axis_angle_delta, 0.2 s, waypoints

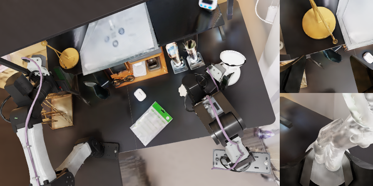R 366 -260 58, 73 -67 -13, -67 -74 1, 52. L 276 357 316, 83 1 -55, 0 -100 -2, 87. Camera 20 -239 1083, 22 32 -92, 7 -95 -31

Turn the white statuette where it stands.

right position: 0.0 0.0 -0.2; rotation: -0.67 0.69 0.26 2.0; gripper: 3.7
left position: 0.0 0.0 0.0
